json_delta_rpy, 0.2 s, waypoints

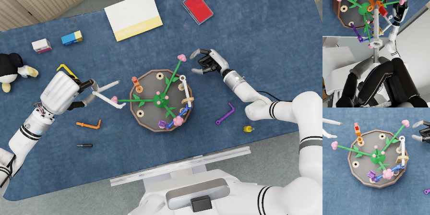R 455 -146 74, 18 98 10, 95 -15 -28, 46, tips -23 95 123, -38 135 140, -30 83 79, -44 83 63, -60 81 54. L 383 203 305, -26 -81 -52, 65 -55 53, 10, tips 15 101 114, 42 112 136, 32 81 77, 43 81 61, 56 86 48. Camera 225 42 1008, 10 -2 -99, -24 -97 0

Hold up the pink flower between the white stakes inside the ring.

{"right": {"position": {"x": -1.3, "y": -0.8, "z": -9.1}, "rotation": {"roll": -0.2, "pitch": 0.4, "yaw": 0.0}, "grip": 0.53, "thumb": {"thumb_x": 0.2, "thumb_y": 0.4, "thumb_z": -0.5}, "index": {"index_x": 0.0, "index_y": -0.8, "index_z": -0.1}}, "left": {"position": {"x": -0.1, "y": 0.0, "z": -0.2}, "rotation": {"roll": 0.0, "pitch": 0.1, "yaw": 0.1}, "grip": 0.00, "thumb": {"thumb_x": 0.0, "thumb_y": 0.0, "thumb_z": 0.1}, "index": {"index_x": 0.0, "index_y": -0.3, "index_z": -0.1}}}
